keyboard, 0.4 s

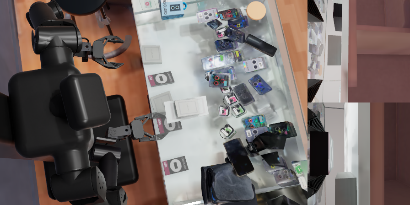R 52 1700 196, 94 27 20, -21 0 98, 71. L -128 1726 536, 96 27 0, 0 0 100, 103. Camera 1768, 0 99 17, 100 0 0

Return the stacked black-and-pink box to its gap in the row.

R> d8 f23 s49 x16
